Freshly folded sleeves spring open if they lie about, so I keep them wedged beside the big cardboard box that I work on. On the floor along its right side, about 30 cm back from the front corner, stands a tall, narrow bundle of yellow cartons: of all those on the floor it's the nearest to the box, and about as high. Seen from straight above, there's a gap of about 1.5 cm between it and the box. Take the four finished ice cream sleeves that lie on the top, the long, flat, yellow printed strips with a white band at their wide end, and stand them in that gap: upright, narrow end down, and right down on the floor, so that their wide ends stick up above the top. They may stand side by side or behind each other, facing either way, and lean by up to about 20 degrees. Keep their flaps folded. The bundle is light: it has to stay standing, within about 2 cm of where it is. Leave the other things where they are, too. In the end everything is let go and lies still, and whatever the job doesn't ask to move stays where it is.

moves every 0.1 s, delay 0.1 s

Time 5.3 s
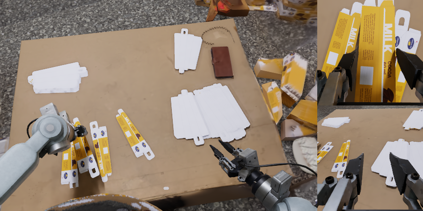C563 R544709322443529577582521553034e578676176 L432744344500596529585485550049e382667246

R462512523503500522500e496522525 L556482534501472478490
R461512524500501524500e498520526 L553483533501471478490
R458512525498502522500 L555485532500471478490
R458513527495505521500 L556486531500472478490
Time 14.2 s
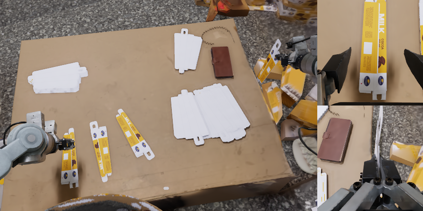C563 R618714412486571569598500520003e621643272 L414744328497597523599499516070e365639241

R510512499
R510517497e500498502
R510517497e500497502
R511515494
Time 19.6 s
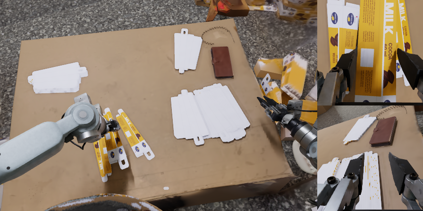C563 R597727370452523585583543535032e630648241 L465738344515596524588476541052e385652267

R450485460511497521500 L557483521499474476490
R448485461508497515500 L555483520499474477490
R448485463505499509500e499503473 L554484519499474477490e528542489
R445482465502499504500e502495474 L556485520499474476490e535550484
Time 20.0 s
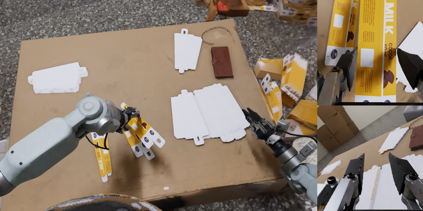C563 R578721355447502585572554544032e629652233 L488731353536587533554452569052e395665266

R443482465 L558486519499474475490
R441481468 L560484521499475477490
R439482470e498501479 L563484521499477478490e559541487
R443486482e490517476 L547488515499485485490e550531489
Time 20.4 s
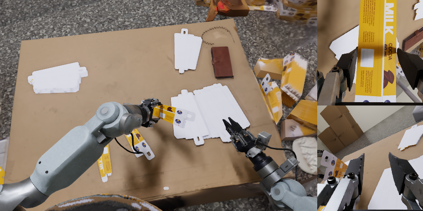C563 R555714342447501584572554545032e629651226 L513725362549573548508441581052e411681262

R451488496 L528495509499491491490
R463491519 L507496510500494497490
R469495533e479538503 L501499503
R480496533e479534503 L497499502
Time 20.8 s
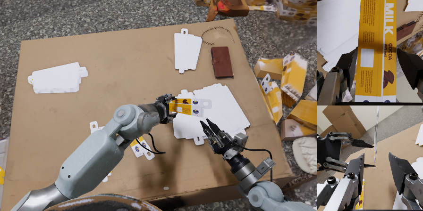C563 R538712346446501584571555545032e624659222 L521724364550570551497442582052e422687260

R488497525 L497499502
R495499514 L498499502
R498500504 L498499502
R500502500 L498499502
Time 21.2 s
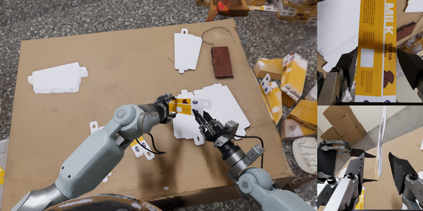C563 R535711353447500585571555544032e620667224 L521724364550570552496442582052e422687260

R499502500 L499499501
R499502499
hold
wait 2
R501500502500500500468
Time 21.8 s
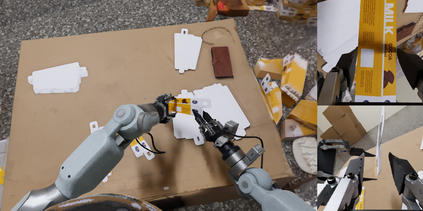C563 R535711353447500585571555544032e620667224 L520724364550570552496442582052e422687260

R502500504500500499468
R502499503500500499477
R501499502500500500495
R501498501
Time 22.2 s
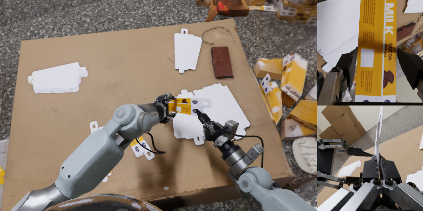C563 R535712353447501585571555544003e620667224 L520724364550570552496442582052e422687260

R501498501
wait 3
L499500500500501500519
L499500500500501500519
L498499499500500500516
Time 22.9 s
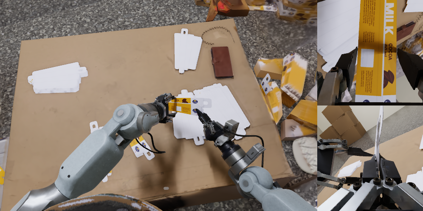C563 R536711354447501585571555544003e620667224 L520724364550570551497442581066e421687259

L500498498500500500506
L494490493
L488484488
R510494504498501496498 L467484478501503503500
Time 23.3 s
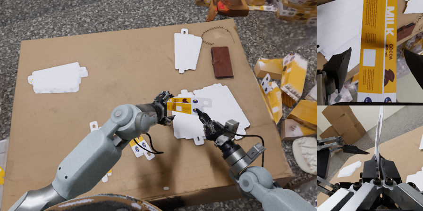C563 R536711354447501585571555544003e622664225 L517721362549570552497442582069e417686258

R520488509495501492498 L450489468501506506500
R535480517490502484498 L440500469501514515500e455488482
R545477522486502478498 L444506471501522522500e462480493
R545475523486502475498e528424525 L447510476501524524500
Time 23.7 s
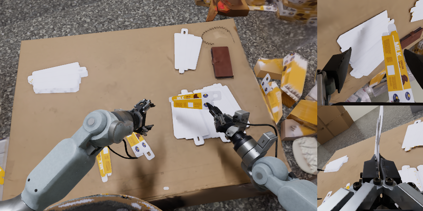C563 R553705362455529584585541532003e630643232 L492722348541582540531446578069e400679254

R542480521486502474498e517430527 L448511481502524525500
R542487520485502475498 L452514481502524526500
R545488523485502475498 L454516481502524526500
R552492527485503476498 L454518481501524526500
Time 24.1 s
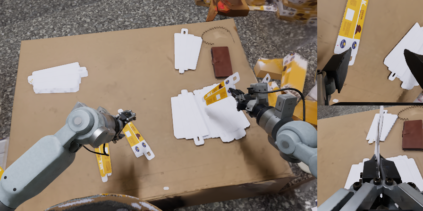C563 R572701371475561575597513522003e635628242 L471728340520593531573464559069e389669255

R559492533487504477498 L452520481501524526500
R560498536494503488498 L450525480501524526500
R560503537499502497498 L447531478501523526500e481480494
R569518530 L463528483500516518500e486485497
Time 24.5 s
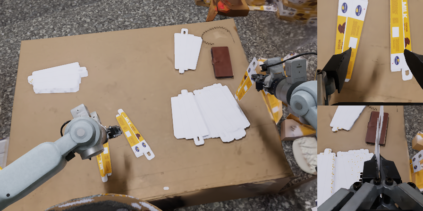C563 R592701383487570570598498521003e633635246 L453738333497595530594492533069e383663255

R568523527e495509514 L480522489499509510500
R562523520e496505513 L494511496500504504500
R556521514 L498504498
R542515508 Le497492504
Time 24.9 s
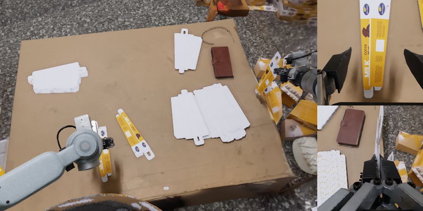C563 R617709392487571569598498520003e631638251 L448743330491595530597501526069e381659255

R533511505 Le496490505
R520507503
R511506501
R503509500e500497503
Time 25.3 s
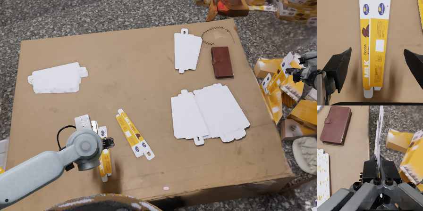C563 R624711393488571569598499519003e630639253 L448743330491595530597501526069e380657256

R501511500e500497504 Le497490505
R502515499 Le496488506
R502516500
R500518499
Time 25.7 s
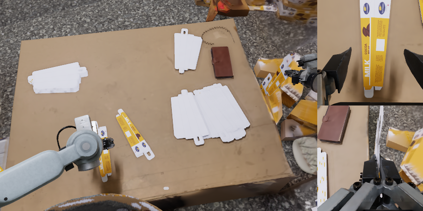C563 R624716394488571570598499519003e630640254 L448744330491595530597501525069e380656257

R499518499
R500512499
R500507498 Le498492504
R501503498 Le498492503
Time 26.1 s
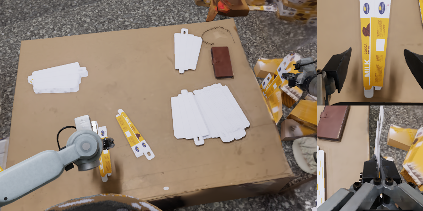C563 R624720394488571570598499519003e629642254 L448744330491595530597501526069e380655257

R501503498
R501502498
R501502499
hold
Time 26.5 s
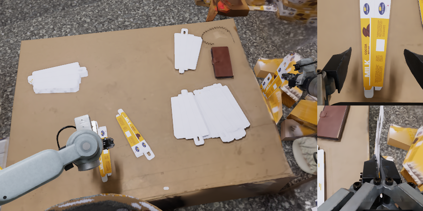C563 R624720393488571569598499519003e629642254 L448744330491595530597501525069e379654258

hold
hold
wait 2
R498510498 L500507500
R496518497500499500498 L499515500
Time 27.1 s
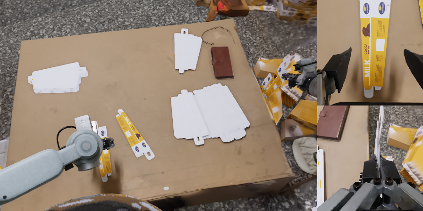C563 R624722393488571570598498519003e628644255 L448745330491595531597501525069e380655258

R497533495500498500498 L499523499
R499542494500498501498 L500527498500500500500
R501551492499498501498 L500528498
R503553493 L499528497
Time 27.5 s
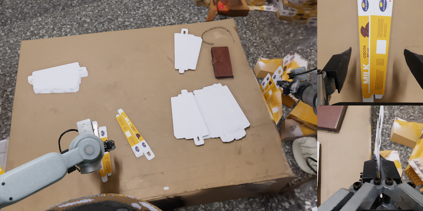C563 R623736391485570569598499522003e626649256 L448753330492595531597500525069e381657257

R503548496499500501498 L500524498
R503542500 L500520498
R504531502500500501498 L500515499
R503524502 L500512499
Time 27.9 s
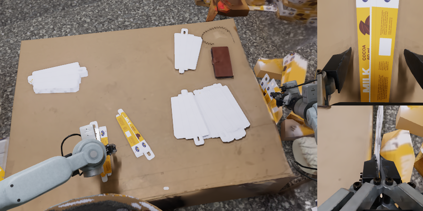C563 R623754390484571568597500523003e620658260 L447761330491595531597500525069e383660257

R503514502500501501498 L500509499
R501508502 L501507499
R501502502 L501504499
R500499502 L501502499
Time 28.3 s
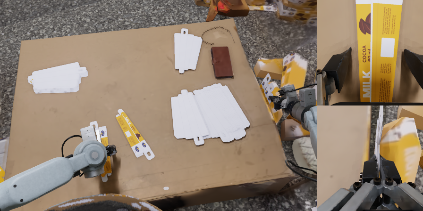C563 R624759390484571568597501522003e617661263 L447763330491595531597501526069e383661257

R499499502 L501501499
R499499502 L501501499
R499499501 L501501499
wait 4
R500499500500500501531 L500500500501500500460
R500499500500500501531 L500500500501500500460
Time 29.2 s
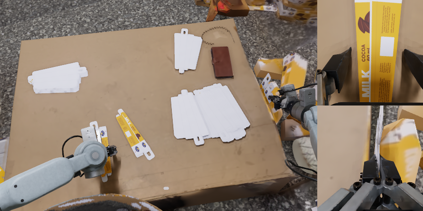C563 R624759390483571568597501523007e617661263 L448763330491594532597500525061e383661257

R501500500500500500525 L500501498500500500460
R500499501500500500510 L499502498500500500460
L499501498500500500460
L499501498500500500460
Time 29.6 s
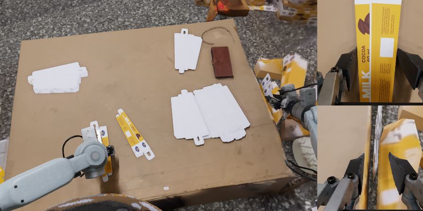C563 R624758391483571569597501523033e617660263 L448763330492594532597500525053e383661257

L499501498
hold
R502492491 L502489500
R505482482 L505477501
R502462474 L529463511503503498490
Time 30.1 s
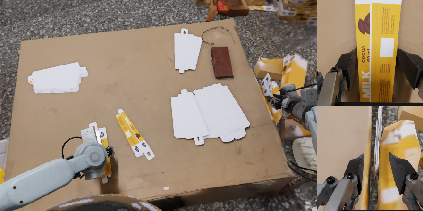C563 R626755388483571569598502522033e621656259 L448761328491595530597501526053e384660258

R494447471 L552455520507506497490
R474440476498493506500 L567460521514514493490
R459443478495488513500 L566467521519521491490e505509497
R457448481493486519500e508477495 L558475514518523492490e500509490
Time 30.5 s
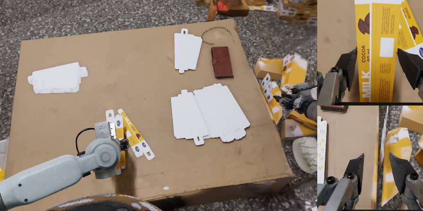C563 R618732378472571564595512528033e631642249 L470746336504588547599492507053e386661261

R459452482491486521500e502491502 L556478513518524491490
R460459484490488522500 L553479514518525492490
R460461486490488522500 L551482512516526494490
R455468484488489523500 L553481516516527496490
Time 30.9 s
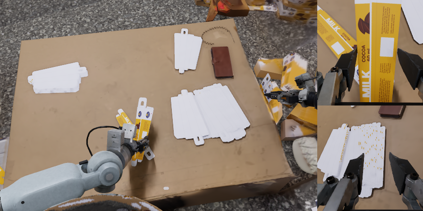C563 R600714368438565544578546542033e631638252 L493739340534573560593484467053e387662260

R452471484487491524500 L554481519516528497490e511501512
R445479482487493523500 L559481519515529498490e518503518
R439487481487495521500 L560481521514527499490
R442503485491496512500 L563480522511521501490
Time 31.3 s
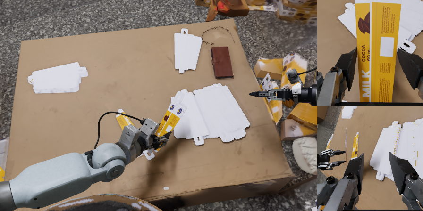C563 R577703361414545526552577537033e628641258 L517733345561559553570492429053e393662267

R450515491495497503500 L564481524508515502490
R452518499 L549484518504508501490e536507520
R453519505 L529489514e524511507
R464515506 L511494509
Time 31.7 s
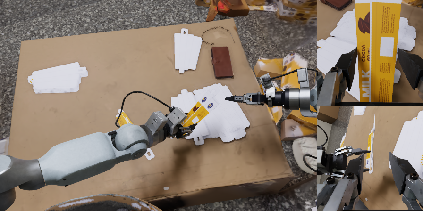C563 R558710361413544522549580535033e627641262 L536729351566557548560498420053e405662277

R474511504e495503510 L506494504
R488506502e499496506 L501495504
R495503499 L502495503
L502496502
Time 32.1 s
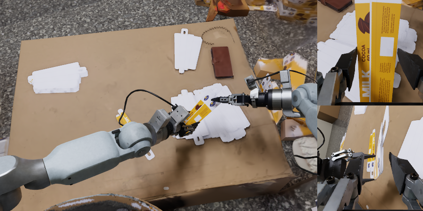C563 R552713362413544522549580535033e625643264 L537728352567557548560498420053e407663278

L501497501
L501498501
L501498501
hold
hold
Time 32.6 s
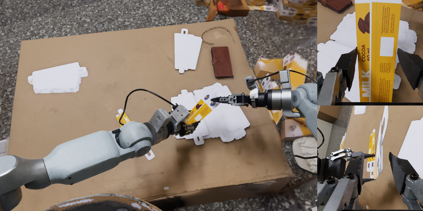C563 R551713362413544522549580535033e625643264 L538727352567557548560498420053e407663278

hold
hold
R499502502499501500467
R497504503497501499467
R497503502498500500476
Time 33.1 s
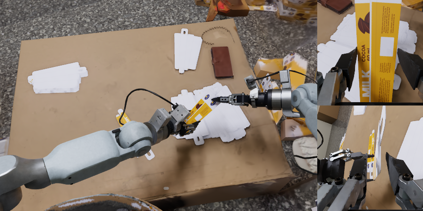C563 R551714362413545522550580533005e625643265 L538727352567557548560498420053e407663278

R498500501500500500495
Re501496502
hold
hold
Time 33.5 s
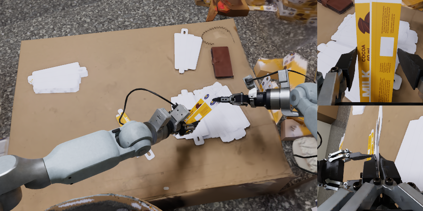C563 R551714363413545522550580533003e625643265 L538727353566557549560498420053e407663278

hold
hold
hold
L500500499500500499518
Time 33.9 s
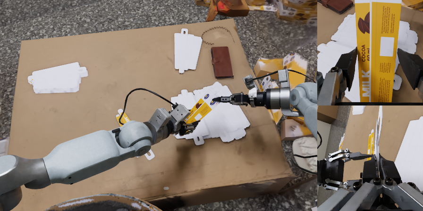C563 R551714363413545522550580533003e625643265 L538727353566557549560498420053e407663278

L499500499500500499518
L499499499500500500515
L496500499500500501506
Re501490506 L489494495
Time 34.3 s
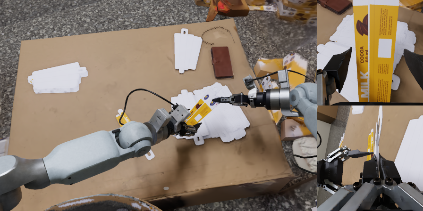C563 R551714362413545522550580533003e625642266 L538727352567556548559498420069e406662277

Re501488507 L481488491500501501500
R512494502 L466488490502513509500
R521484506 L455490491505524516500
R541475512504504492498 L448496502506526519500
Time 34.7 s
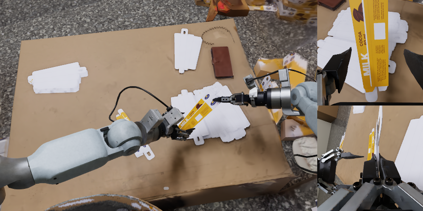C563 R556710364414547522552579533003e627636264 L524723346568565534538509408069e398650279

R555470516508507483498 L453504503505527520500
R556470515510508478498 L457509507505526520500
R549477513511508477498 L459509511506526520500
R543486510511509477498 L461511509505527520500
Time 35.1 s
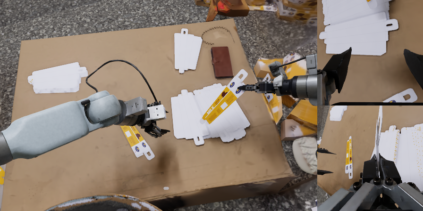C563 R577702370434565537575556535003e632627257 L509726345558580515499519402069e397633285

R543491510512510477498 L461511511505526520500e519475516
R542499509512510478498 L461512511505526520500e521482514
R544506508511510479498 L463512510505526519500
R549518506510511480498 L462514511505526519500
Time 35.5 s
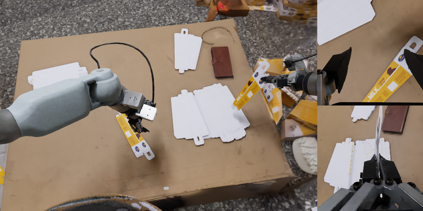C563 R597700377466573559594520529003e635619248 L493731347536593501454518413069e406623292

R554525506511512480498 L461516511505526519500
R550528503506508488498 L459520512505526519500
R543527500501503496498 L458524511505527520500e520505507
R541519502 L469522508504519515500e513513504
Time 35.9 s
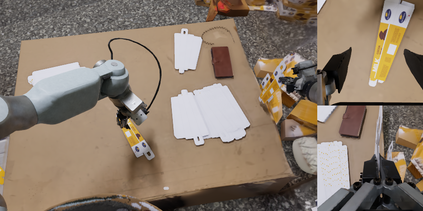C563 R617708381487570570598498521003e635617247 L476739352507600499420505440069e415619297

R535514500 L485520503501511508500
R522510500 L494511502500505503500
R513509498 L496504501
R505512497 L498501501
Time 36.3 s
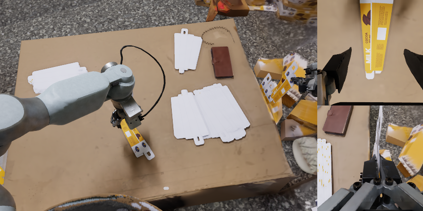C563 R626710383487570570598498520003e635619248 L473744352500600500414500448069e419623298

R504515496 L498501501e494510497
R503519496 Le493511497
R503521496
R502522496
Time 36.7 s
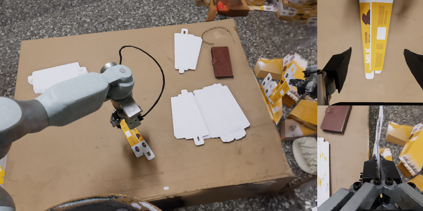C563 R626715383487570570598498520003e634621250 L473744352500600499415500448069e418625297

R501521495
R502514495
R503508496 Le496507498
R502504497 Le496506498
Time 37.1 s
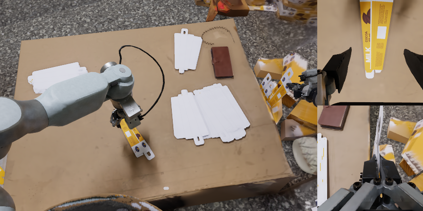C563 R626720383487571570598498520003e634622251 L472744353500600500414500448069e417625297

R502504497
R502503497
R502503497
R502501499
